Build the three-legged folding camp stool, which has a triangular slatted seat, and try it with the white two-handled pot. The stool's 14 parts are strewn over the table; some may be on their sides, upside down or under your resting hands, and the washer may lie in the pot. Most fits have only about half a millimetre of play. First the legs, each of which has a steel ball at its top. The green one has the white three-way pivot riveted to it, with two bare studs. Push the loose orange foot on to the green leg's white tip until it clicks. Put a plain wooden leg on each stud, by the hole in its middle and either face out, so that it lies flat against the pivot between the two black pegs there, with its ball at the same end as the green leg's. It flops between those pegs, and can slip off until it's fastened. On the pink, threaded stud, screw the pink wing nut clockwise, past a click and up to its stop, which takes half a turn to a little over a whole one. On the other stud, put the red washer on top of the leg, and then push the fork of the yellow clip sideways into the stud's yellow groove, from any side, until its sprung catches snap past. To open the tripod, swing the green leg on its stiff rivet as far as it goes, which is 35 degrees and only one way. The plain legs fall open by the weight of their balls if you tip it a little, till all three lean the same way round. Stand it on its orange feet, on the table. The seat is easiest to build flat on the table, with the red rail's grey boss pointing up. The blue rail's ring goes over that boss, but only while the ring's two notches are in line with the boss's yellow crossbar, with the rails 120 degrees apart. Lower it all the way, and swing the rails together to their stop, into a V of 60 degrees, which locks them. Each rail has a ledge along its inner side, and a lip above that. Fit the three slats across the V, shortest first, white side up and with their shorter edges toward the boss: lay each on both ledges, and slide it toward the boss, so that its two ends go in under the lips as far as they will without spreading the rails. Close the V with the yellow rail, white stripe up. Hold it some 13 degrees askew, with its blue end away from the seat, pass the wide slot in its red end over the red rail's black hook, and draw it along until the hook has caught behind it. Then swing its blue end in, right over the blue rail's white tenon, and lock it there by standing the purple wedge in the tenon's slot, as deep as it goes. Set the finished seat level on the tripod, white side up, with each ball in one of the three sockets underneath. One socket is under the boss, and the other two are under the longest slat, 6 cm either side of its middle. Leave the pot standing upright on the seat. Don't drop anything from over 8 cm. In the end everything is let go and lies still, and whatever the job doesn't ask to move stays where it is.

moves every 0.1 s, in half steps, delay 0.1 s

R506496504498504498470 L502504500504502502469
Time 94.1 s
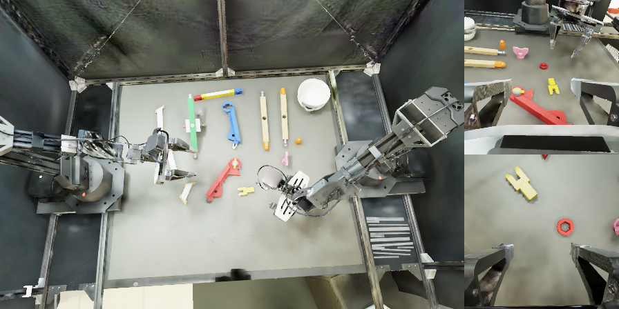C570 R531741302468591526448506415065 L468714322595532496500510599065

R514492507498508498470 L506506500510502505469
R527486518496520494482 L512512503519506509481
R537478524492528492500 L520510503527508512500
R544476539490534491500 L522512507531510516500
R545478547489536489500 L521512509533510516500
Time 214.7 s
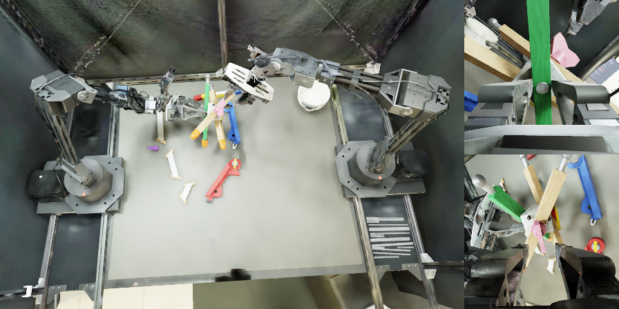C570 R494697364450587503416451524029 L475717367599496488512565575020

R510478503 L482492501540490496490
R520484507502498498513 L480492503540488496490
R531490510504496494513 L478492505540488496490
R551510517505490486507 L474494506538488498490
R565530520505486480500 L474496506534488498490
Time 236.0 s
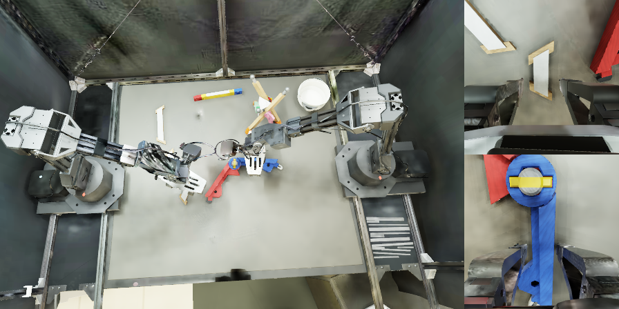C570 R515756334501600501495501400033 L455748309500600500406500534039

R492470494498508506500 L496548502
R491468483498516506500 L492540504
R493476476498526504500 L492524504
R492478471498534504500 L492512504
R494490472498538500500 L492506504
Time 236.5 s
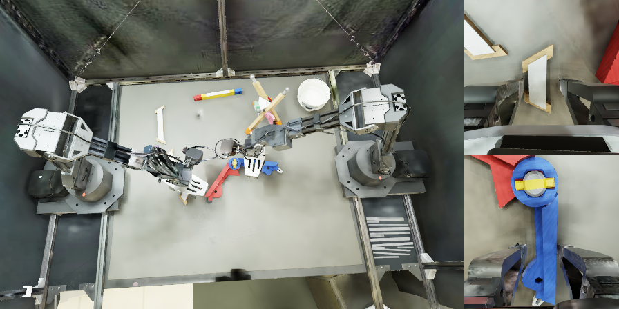C570 R515754331500600500482500402033 L456755309500600499406501534039

R496500474498538498500 L490506503
R495502476498538498500 L490506503
R493502476498540498500 L490506503
R489498475498540500500 L494504504
R487496477498538500500 L498502504
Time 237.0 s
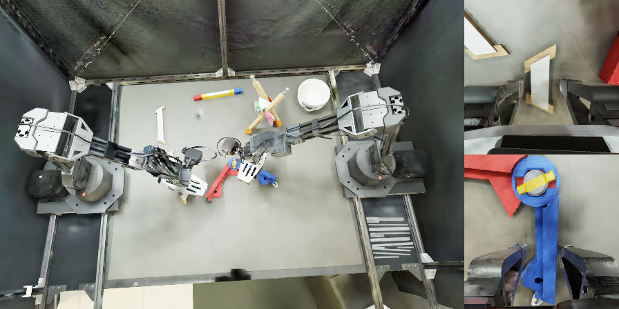C570 R513754325500600500451500413033 L455755309500600499406500534039

R487496477500538500500
R487496479500538500500
R483496479498538500500
R483496483498536500500
R489496491500524498500
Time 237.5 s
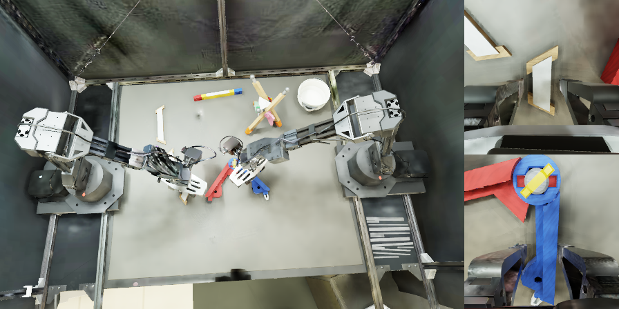C570 R510754320500600500426500433033 L455756309499600499406500534039

R490496491500520498500
R488496493500518500500
R489496491500518500500
R490496493500516500500
R490496493500516500500
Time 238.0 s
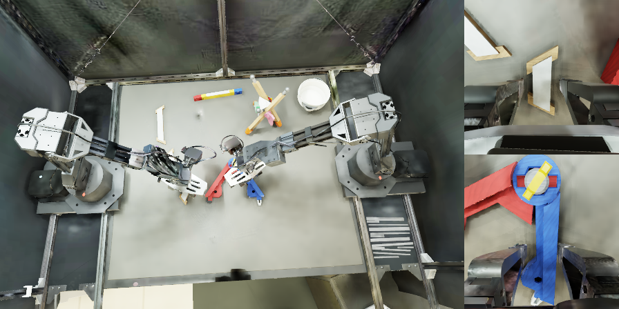C570 R508754318500600500416500446033 L455756309499600499406500534039

R490496495500516500500
R492494496500514500500
R496494500500508500500
R498496500
R498496502
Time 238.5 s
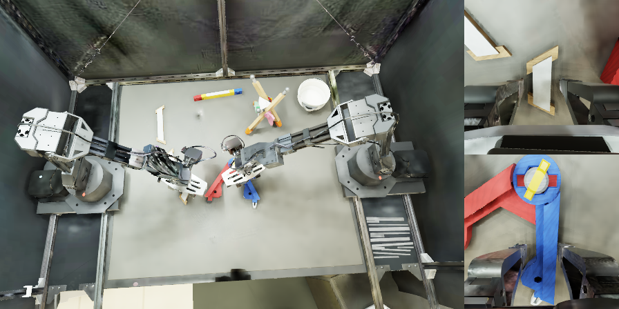C570 R506754317500600500410500455033 L455756309499600499406500534039

R498496502
R498494502
R500496502
hold
hold
